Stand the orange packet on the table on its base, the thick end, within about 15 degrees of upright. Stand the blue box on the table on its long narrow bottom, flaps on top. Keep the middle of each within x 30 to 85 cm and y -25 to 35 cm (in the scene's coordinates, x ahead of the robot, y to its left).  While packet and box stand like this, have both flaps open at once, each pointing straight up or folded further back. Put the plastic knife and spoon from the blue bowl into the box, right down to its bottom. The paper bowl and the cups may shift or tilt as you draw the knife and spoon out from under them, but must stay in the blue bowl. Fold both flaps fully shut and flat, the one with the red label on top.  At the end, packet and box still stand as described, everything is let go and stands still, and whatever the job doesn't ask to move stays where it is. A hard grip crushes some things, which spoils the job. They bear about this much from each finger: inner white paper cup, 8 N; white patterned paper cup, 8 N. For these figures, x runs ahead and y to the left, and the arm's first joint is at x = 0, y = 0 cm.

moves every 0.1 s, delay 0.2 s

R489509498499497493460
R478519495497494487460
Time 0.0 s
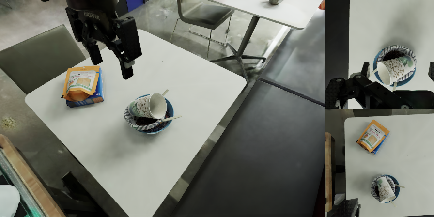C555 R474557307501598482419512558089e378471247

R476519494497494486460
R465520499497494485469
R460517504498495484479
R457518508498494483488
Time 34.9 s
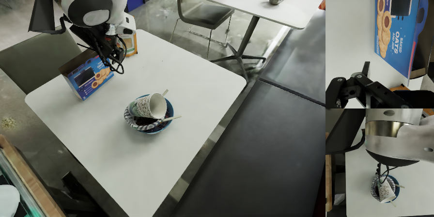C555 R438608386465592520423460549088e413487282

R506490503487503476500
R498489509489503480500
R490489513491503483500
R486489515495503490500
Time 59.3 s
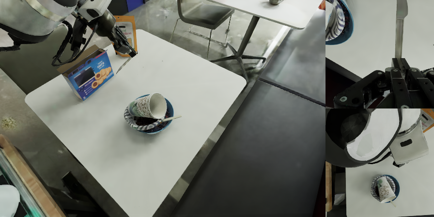C555 R469587371555583508479505598009e390476274

R448448494501512476492
R451458498500510477492
R454465501499508477492
R463472504499505480492
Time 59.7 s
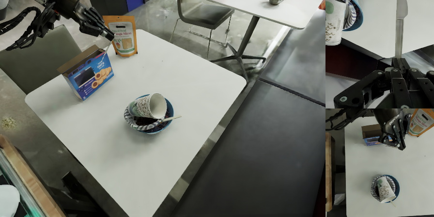C555 R454572370573568498496507600009e383473268

R464478509498502481492
R463483513497501482492
R463487516496500482492
R471492515497499486492
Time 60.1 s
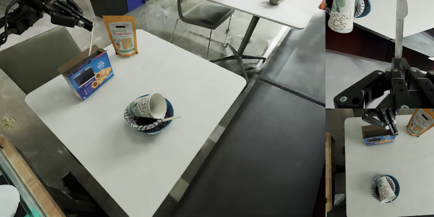C555 R443565370583555493503509600009e379473268

R475498516497498489492
R480501515497497491492
R482501514497497492492
R482501513497497493492
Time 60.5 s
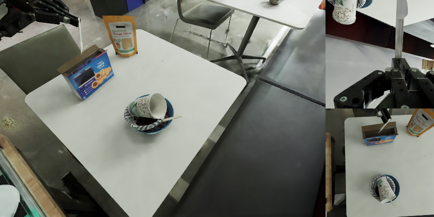C555 R433564372589544491505511599009e377475274

R484500512498497494492
R486499511498497494492
R488499510498497495492
R489499509498497495492
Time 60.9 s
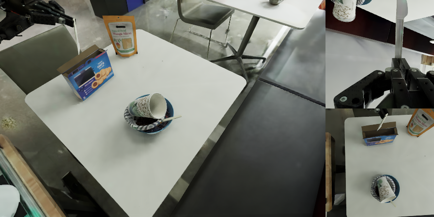C555 R428565374592539490505513599009e375476278

R489499509499497496492
R489499509499497496492
R491498508499497496492
R493498507499497497492
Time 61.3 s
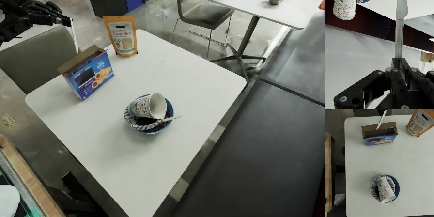C555 R425565375593536490505514599009e374477281

R496497506499497497492
R497497506499497498492
R498497505500497498492
R497497505500497498492
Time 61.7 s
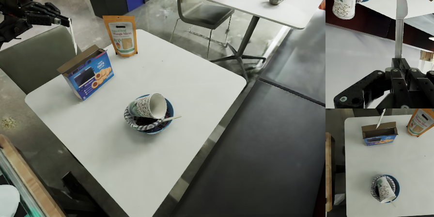C555 R424566376593535491504515599009e374478282

R498498504
R499499502
hold
hold
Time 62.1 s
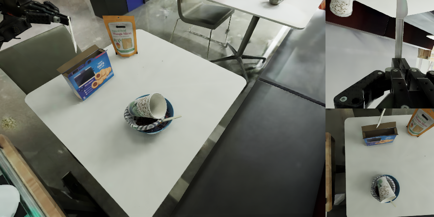C555 R423565377594533493502515599009e374478282

R502501499
hold
hold
hold
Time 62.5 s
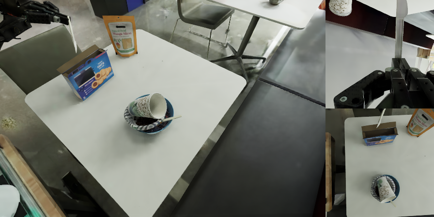C555 R423565377594533493502515599009e374478282

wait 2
R498515497
R496530495
R496534495
R496542495
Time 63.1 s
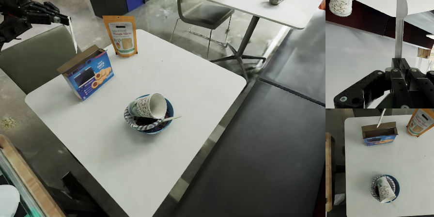C555 R423566377594533493502515599009e374478283

R496545496
R496538497
R496540496
R495541496
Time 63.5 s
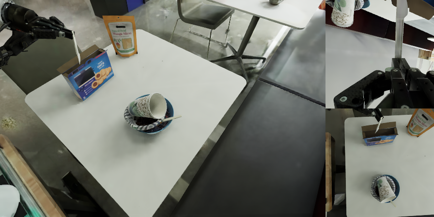C555 R422577375594532492503515599009e374480288

R495541496
R496531498
R497527499
R497522499
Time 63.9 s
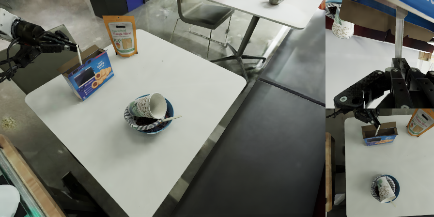C555 R421589373594532492503515599009e373484293

R497520500
R497518500
R497516500
R497514500
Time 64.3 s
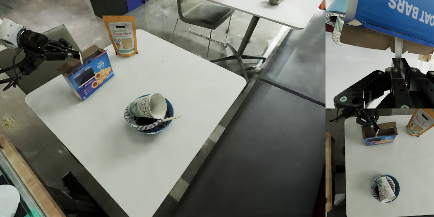C555 R421595372594532492503515599009e373486297

R497513501
R497512501
R497512501
R497510502
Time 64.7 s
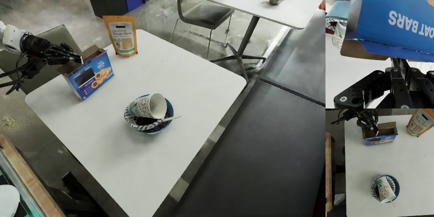C555 R420599371594532492503515599009e373488299

R497507502
R497504503
R497502503
R497501503
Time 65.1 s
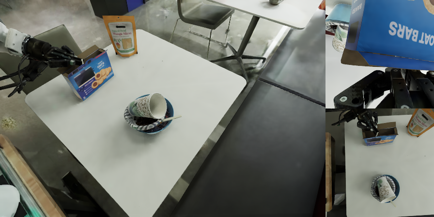C555 R420602371594532492503515599009e373489300

R497501503
R498501503
R499500502
hold
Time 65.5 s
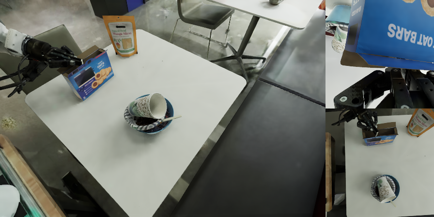C555 R420602371594533493502515599009e373489300

R502499501
R502499500
hold
hold
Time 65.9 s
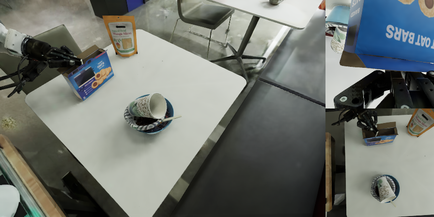C555 R419602371594533493502515599009e373489300

hold
hold
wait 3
R500499500500501500522
R500499500500501500522
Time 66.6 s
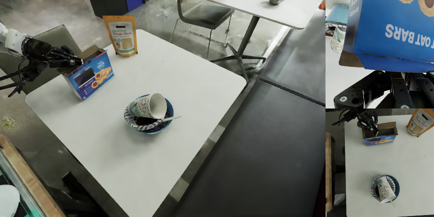C555 R419602372594533493502515599009e373489300

R500496499499501500521
R500494499499501500512
R500477498
R500461498
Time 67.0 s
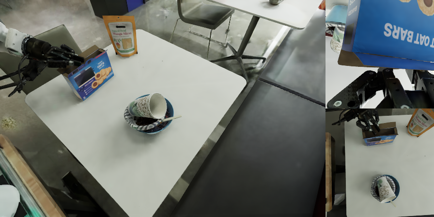C555 R419602372594533493502514599029e373488300

R514456494497503500500
R526459489495505501500
R538466485493508501500
R533479484494507501500
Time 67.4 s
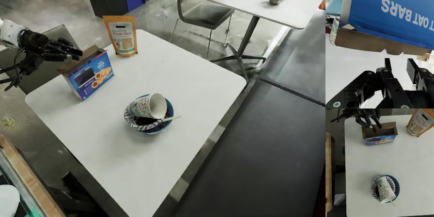C555 R421594374594532493502514599031e373486297

R535485483494507502500
R535487484494507503500
R539486484493508504500
R530489487495506504500
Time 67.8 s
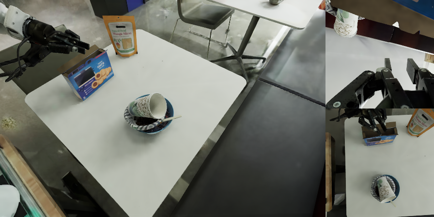C555 R432586371594532486508518598031e376483292

R532490488495506506500
R534492487496506508500
R539492486496506510500
R532494488497505509500
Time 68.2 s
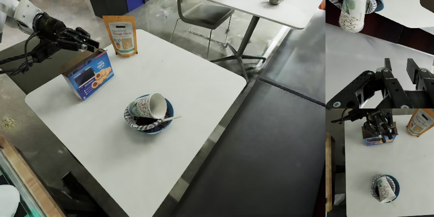C555 R443583368592533479514522597031e379482291

R534495487498504510500
R534497486498504511500
R539497485498504513500
R531498487498503510500
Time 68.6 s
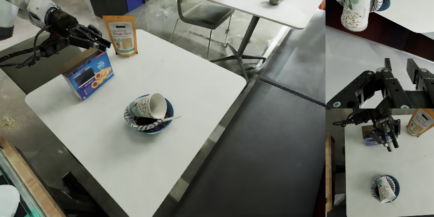C555 R454581365588539474517525595031e382481288

R533499487499502512500
R533502486499502513500
R538503485500502515500
R531502487500501512500
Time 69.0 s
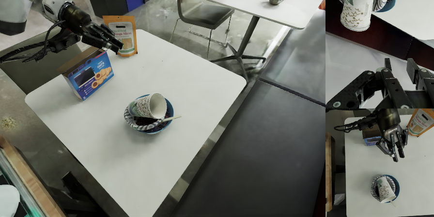C555 R465580361583547471517527595031e386480285

R533504487500501513500
R533506486501500515500
R537509485501499517500
R530506487501499514500
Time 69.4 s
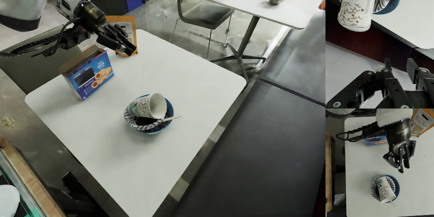C555 R476581358577557471515528595031e389479282

R532508486502499515500
R531511487503498516500
R534513486503498518500
R539516483504497519500
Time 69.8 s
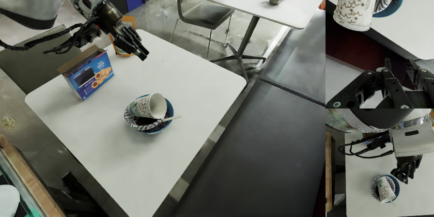C555 R488583354566570473510527596031e394479280

R541519482504497519500
R538521485504496518500
R536525484505496518500
R535528484505496519500
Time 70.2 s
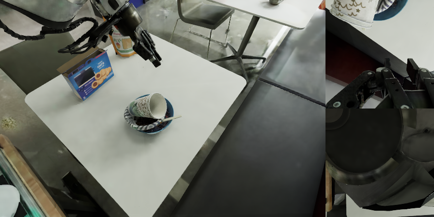C555 R498585349555581478504524597031e398479278

R531527486505497517500
R530529483506497518500
R528532481507497519500
R523531483506497517500
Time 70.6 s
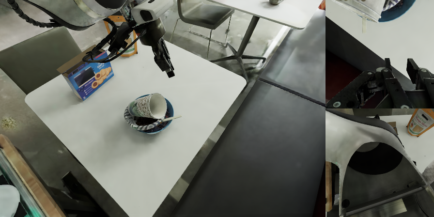C555 R509591342538591486497517599031e405482278

R519532479506498517500
R514534476507499518500
R510534476507500518500
R506526483505500514500
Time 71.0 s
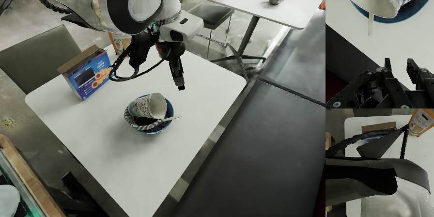C555 R516598334523597493494509599031e412484277

R500523485503500512500
R493520489502500511500
R489518489502501511500
R490517489502501511500
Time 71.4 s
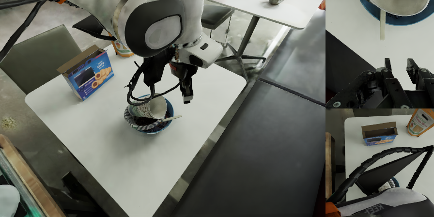C555 R519604327514599497494504600031e417487276

R491515489502501510500
R492514491502501509500
R492513493501501508500
R491513494501500507500
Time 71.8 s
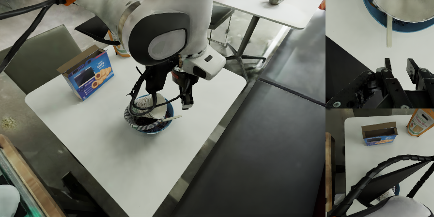C555 R518607323508600498495502600031e418487275

R491512495501500507500
R491512495502500508500
R491511496501500507500
R492509498501500506500
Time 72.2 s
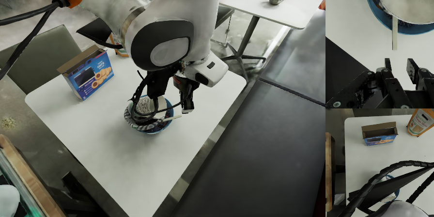C555 R518609320505600499496502600031e419488274

R493508500501500505500
R492507502501500505500
R492507502501500505500
R492507502501500505500
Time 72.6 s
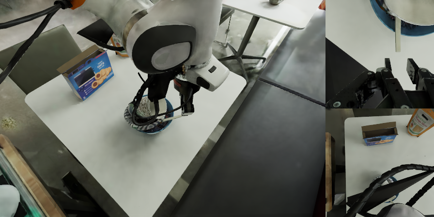C555 R517609319504600499496501600031e420488274

R495506501501500504500
R498504501
R500502501
hold
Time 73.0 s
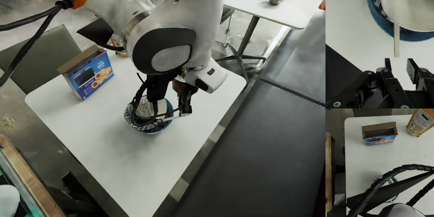C555 R515611319500600500496500600031e420488273

hold
hold
hold
hold
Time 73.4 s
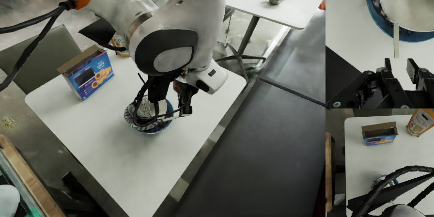C555 R515611320499600500496500600031e421489274

hold
R498509501
R496516502499499500500
R495519503
R497521503
R499519502
R501516501
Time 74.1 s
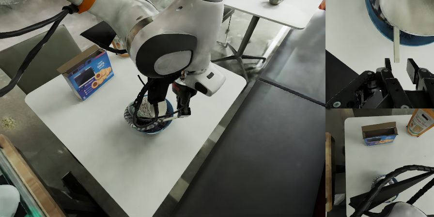C555 R514614320498600499495501600031e422490274

R502514501
R502512501501500497500
R501511501501500497500
R501511501
